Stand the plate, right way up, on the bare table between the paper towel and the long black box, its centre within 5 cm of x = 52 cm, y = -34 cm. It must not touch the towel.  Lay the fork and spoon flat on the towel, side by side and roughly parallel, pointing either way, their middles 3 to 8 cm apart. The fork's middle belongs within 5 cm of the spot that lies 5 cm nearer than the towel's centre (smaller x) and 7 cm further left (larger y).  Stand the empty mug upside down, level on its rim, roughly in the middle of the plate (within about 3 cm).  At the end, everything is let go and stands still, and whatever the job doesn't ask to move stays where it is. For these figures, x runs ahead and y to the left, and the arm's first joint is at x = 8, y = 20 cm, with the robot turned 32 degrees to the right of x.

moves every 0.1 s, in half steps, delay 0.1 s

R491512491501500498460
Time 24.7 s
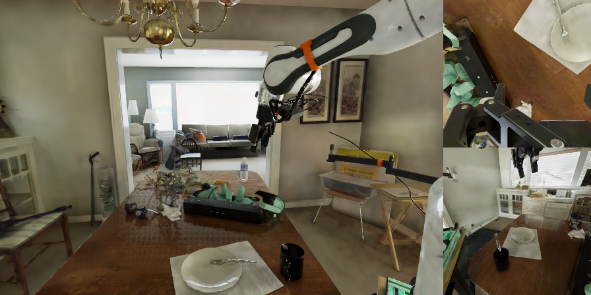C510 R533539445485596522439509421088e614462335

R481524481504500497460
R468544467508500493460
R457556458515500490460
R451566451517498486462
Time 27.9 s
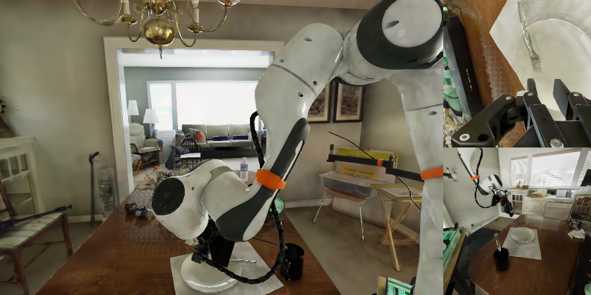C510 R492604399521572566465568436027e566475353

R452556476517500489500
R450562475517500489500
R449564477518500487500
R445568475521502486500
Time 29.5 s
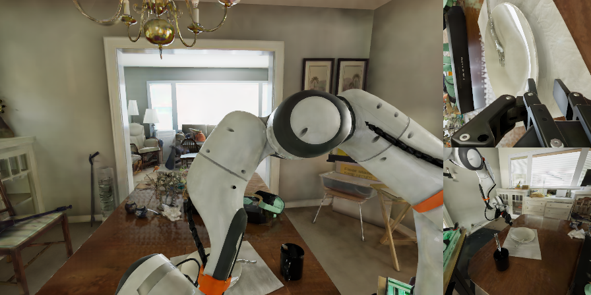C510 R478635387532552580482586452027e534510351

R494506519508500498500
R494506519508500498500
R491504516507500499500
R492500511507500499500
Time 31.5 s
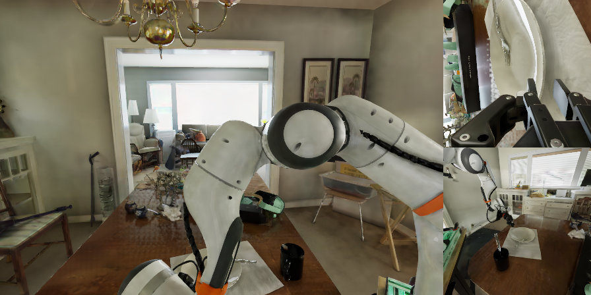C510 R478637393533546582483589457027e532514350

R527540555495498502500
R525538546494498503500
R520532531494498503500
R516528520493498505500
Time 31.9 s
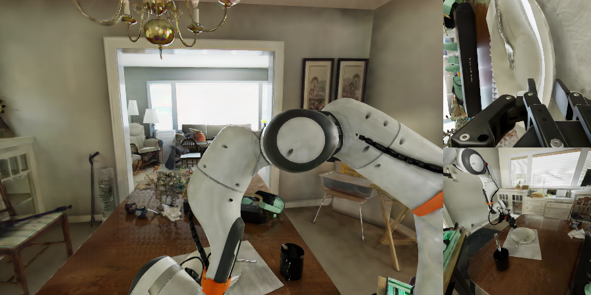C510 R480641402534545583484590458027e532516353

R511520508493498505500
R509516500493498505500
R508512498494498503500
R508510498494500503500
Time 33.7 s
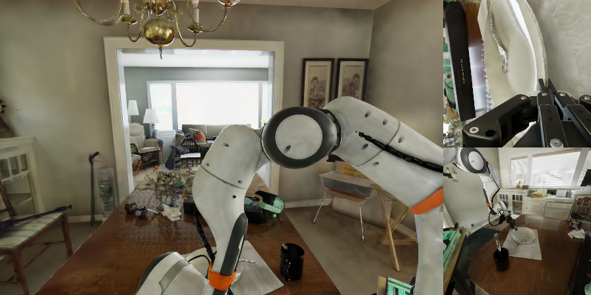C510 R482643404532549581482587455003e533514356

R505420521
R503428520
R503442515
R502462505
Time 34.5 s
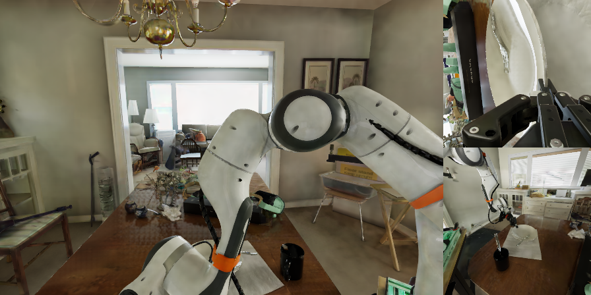C510 R483635407531549581481587454003e536507357

R497482501
R499486502
R499488502
R500494500
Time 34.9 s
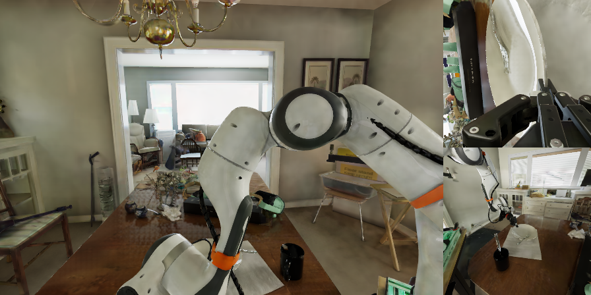C510 R483634407532549581482587454003e537507356

hold
hold
R498502504
R497504505
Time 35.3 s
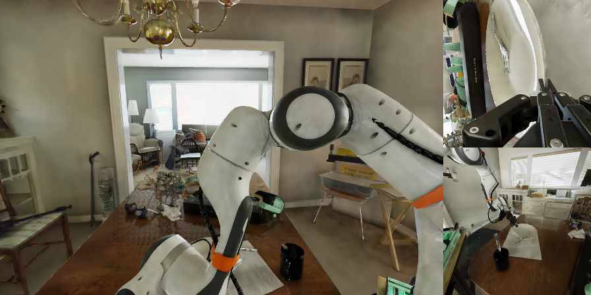C510 R483633406532548582483588455003e537507356

R498504504
R496504503
R496504500
R496504498
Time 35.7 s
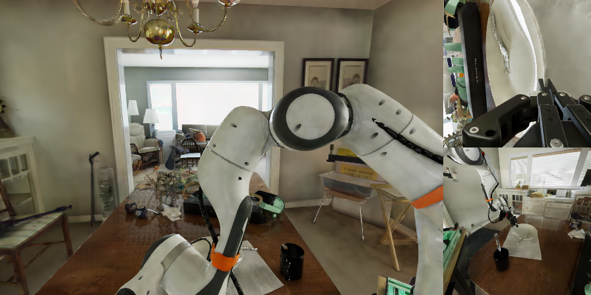C510 R483632407532547582483588456003e536507356

R498506499
R498506499
R499506497
R498496517
R496484537
R494482565
R494484587
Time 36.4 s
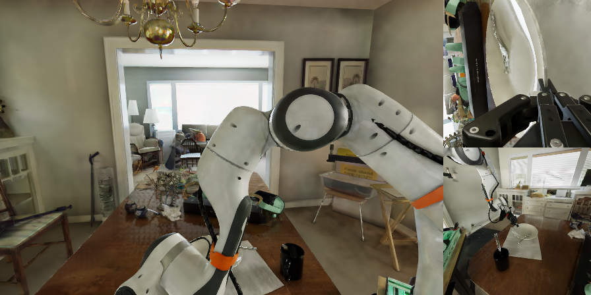C510 R483632409533547582482588457003e537507356

R490488602
R491496584496496500497
R490500586496494500497
R492506587497492501497
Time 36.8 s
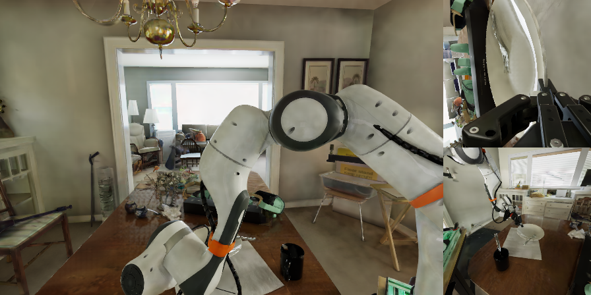C510 R483629421535546581482589457003e537507359

R492508595497492501497
R492510582497492501497
R502512585496494503497
R509514589496494503497
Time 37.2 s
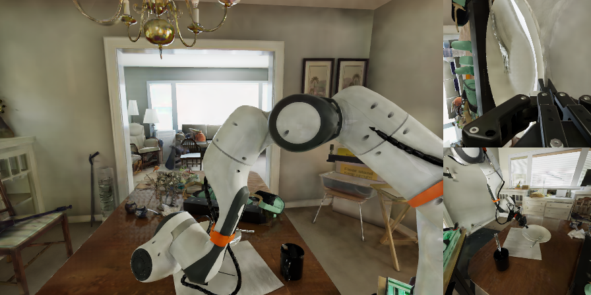C510 R483629433535546581482589457003e538508363

R517514595497492501497
R513512582497492501497
R520512581497492501497
R527512581497494501497
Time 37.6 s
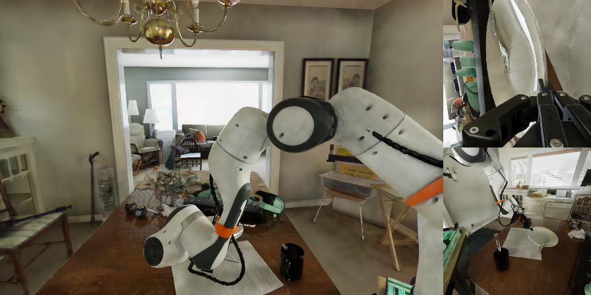C510 R487629445535546581482589457003e540509367

R533512586497492501497
R529512573497492501497
R533522574496492503497
R535530574495492502497
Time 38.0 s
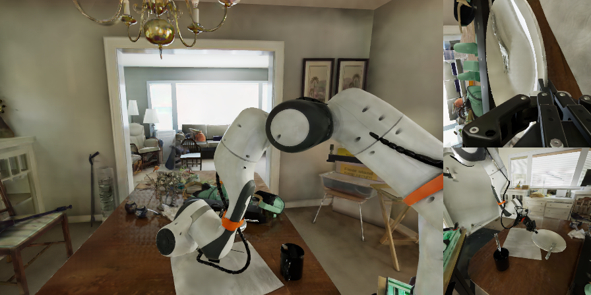C510 R492630456535546582482589458003e542509371

R537536575495492502497
R530552562496494500497
R518566546497494501497
R503568529497494501497
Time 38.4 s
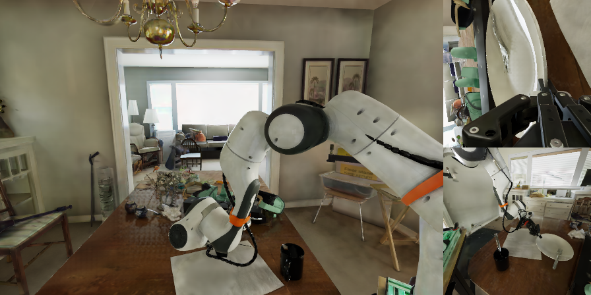C510 R498633465535547581482588457003e543511375

R493566517498492504497
R488554514498492504497
R490542515499494506497
R492528514499494506497
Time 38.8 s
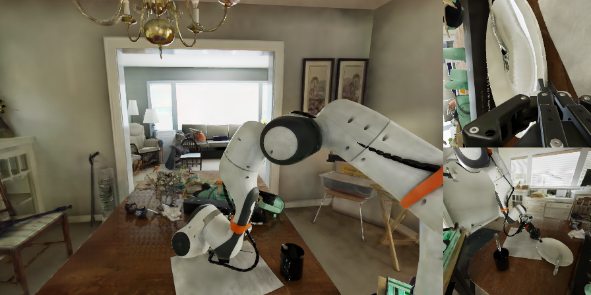C510 R499641467535547581484588456003e542517377

R492518514499494506497
R493512512499494506497
R494510511499496506497
R497510510500496504524
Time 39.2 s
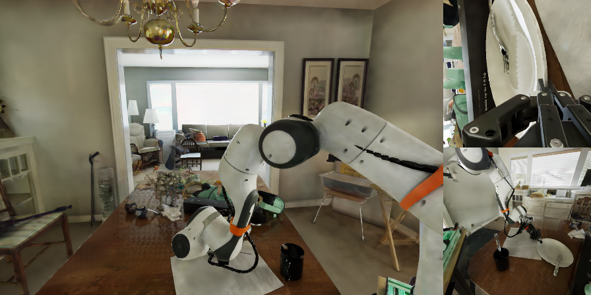C510 R498642467535547581484588456003e541518378

R497512510500496504524
R501512507498496504521
R502516501495498504512
R504518497
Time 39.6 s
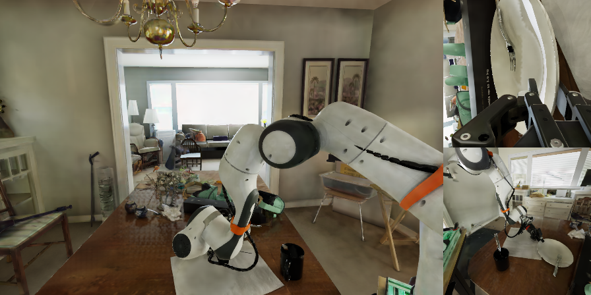C510 R497642469533546582484589457026e541518378

R503514495
R503510495
R502508492
R500506491
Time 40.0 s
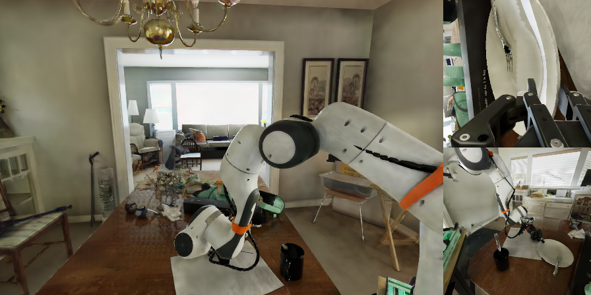C510 R498643469532548582483588456026e542519379

R499504493
R501502494
R502500496
R496490482
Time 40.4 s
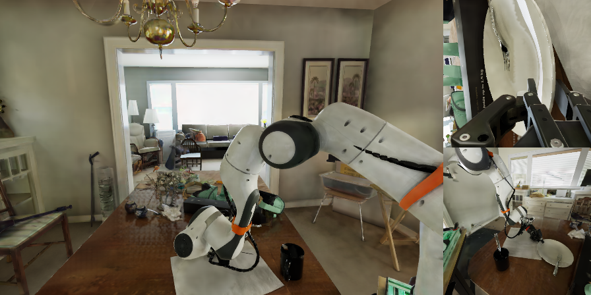C510 R497644469532548582483588455026e542519379

R492482468
R487456445498500499511
R485430426496502498511
R513412459481502497507
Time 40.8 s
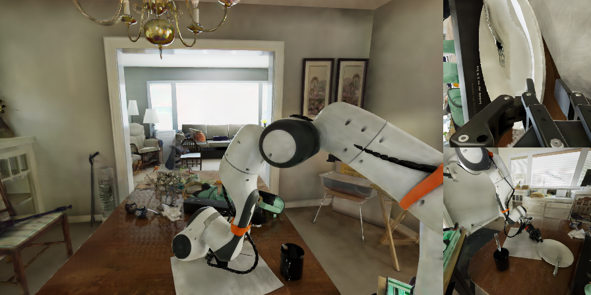C510 R494643464530550581482587453038e543516378

R543406496466504495500
R568410534455502494500
R580420554448502495500
R568442543456500497500
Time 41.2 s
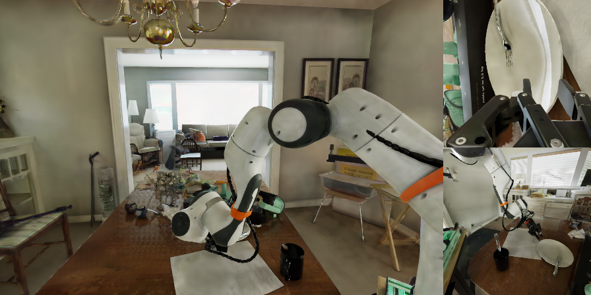C510 R497633465532560574482580443037e548507379

R562452536456498497500
R555458529454498496500
R542468516461498497500
R542466527458496498500
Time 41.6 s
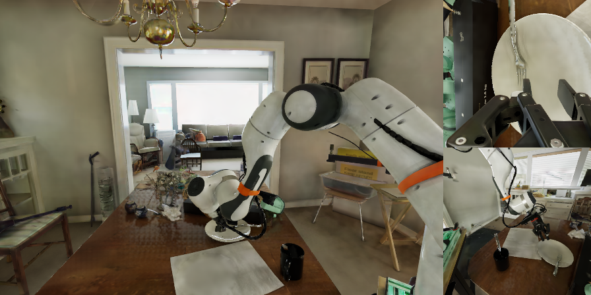C510 R508626475533575557482564426037e560499386

R545466538455496499500
R534472534461496497500
R538472548460496499500
R542476552455496499500
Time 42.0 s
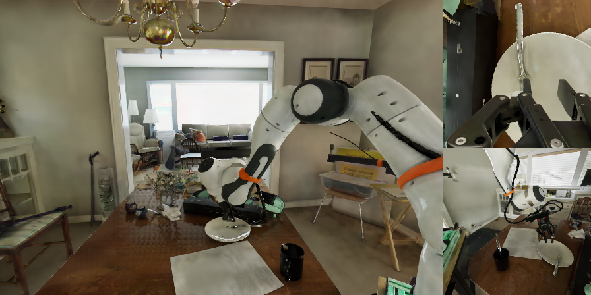C510 R514623480533584544483551416037e566497390

R534484539461498497500
R538490548458498498500
R538500552454498496500
R527506542459498496500
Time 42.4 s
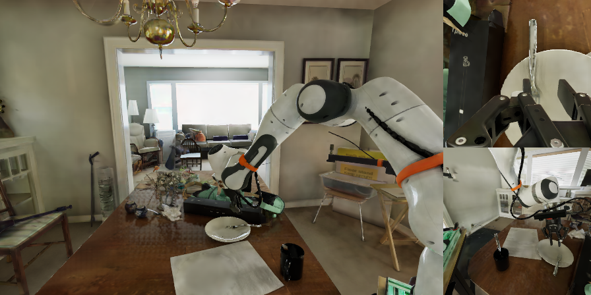C510 R522619487533590528483535408037e572499395

R527514547458498498500
R525518543459498500500
R522520539459498500500
R511518533468498501500
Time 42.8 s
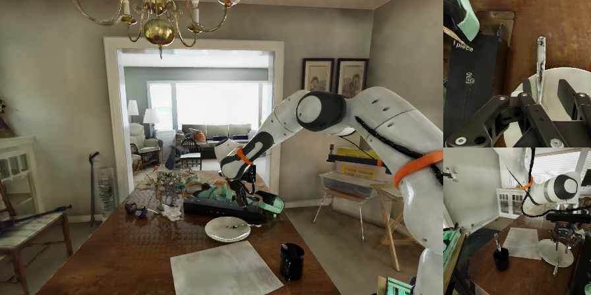C510 R529619494534593512484519403037e575506401

R502526522474498502500
R493530508478498502500
R492532498481498501500
R493528496483498502500
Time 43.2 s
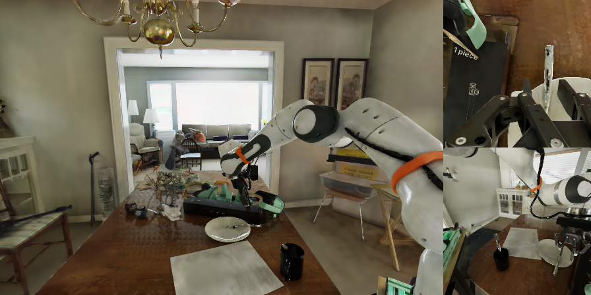C510 R533622499535594503484509402037e575514406

R493522496485498503500
R496520495485498503500
R496518495486498501500
R497518494486498501500
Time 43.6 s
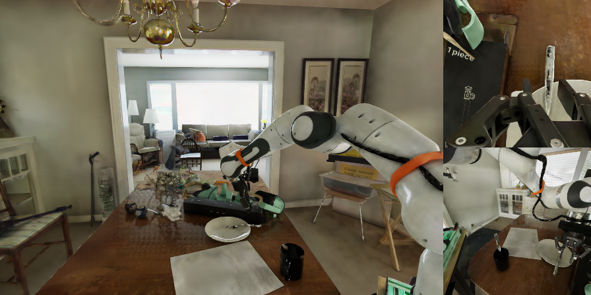C510 R534625499535594499484505401037e575519407

R492512493487498502500
R490508493489498503500
R489502492492498502500
R487500491492498502500
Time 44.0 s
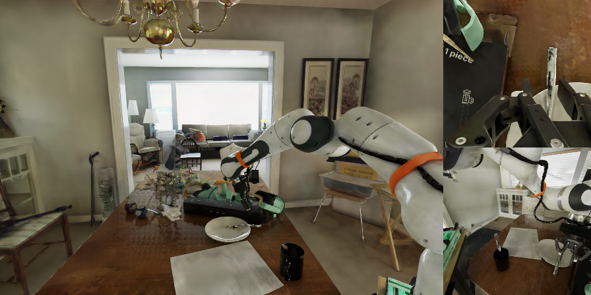C510 R535627499535594498484503401037e575521408

R488498489492498502500
R488500489492498502500
R490500493493500501500
R493500496
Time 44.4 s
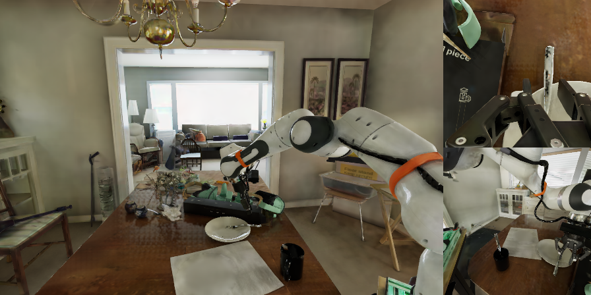C510 R534627499534594496484501401037e574522408

R494502499
R496502500
hold
hold
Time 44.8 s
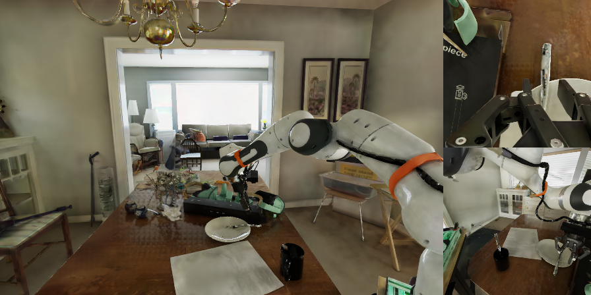C510 R533628498534594494484499401037e574524408

R504498502
R506498501
R506498501
R504498500
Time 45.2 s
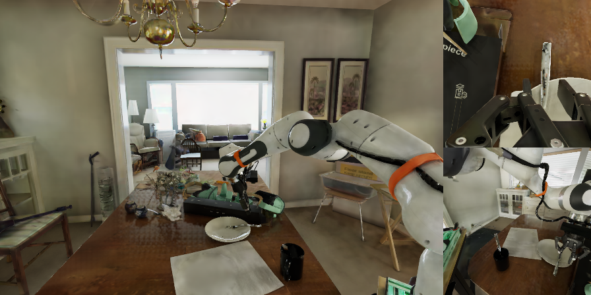C510 R533628498534594494484499401037e573524408

hold
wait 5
R501502485
R500504470
R505522469
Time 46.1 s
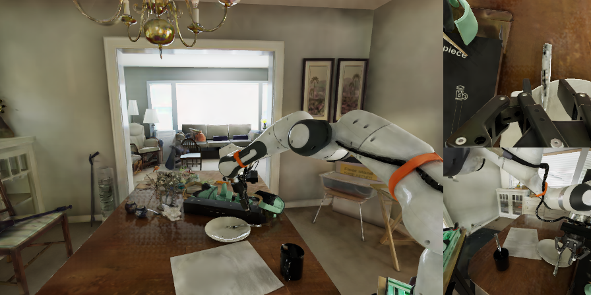C510 R533628498534594494484499401037e573524408

R512538474502502501500
R517546482
R521550486504504502500
R519548490504504502500
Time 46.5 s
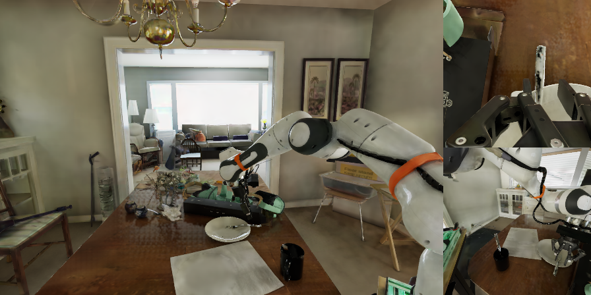C510 R535632495535593493485498401037e574523408

R515544492503504504500
R512542495503504504500
R508540498504502505500
R507540499504502505500
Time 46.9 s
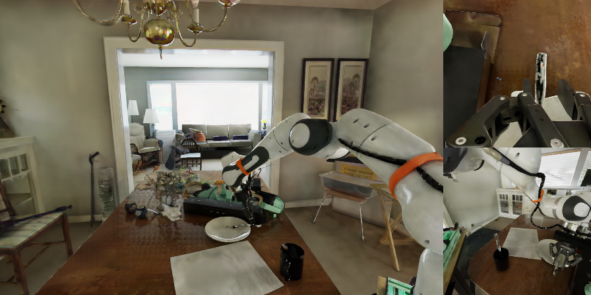C510 R537637494536593493484499401037e574523408

R505538498504502505500
R505536498
R503534499
R502526501
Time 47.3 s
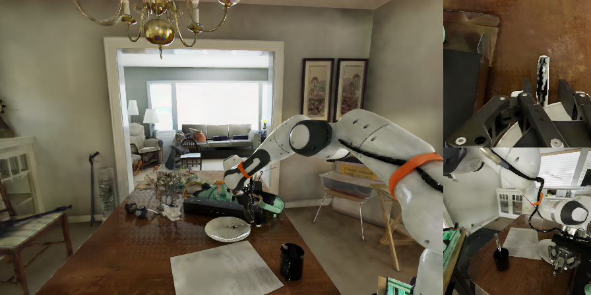C510 R539641493535593493484499401037e575524409

R499522502
R497516501
R496514503
R496514503503502504463
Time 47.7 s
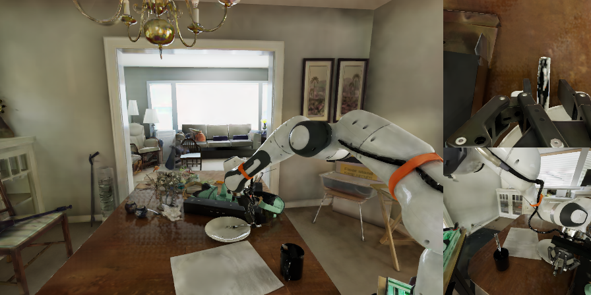C510 R539642493535593493484499401037e575524409

R497514501503502504463
R497512501503502504467
R498510499501500503477
R498506499501500503486
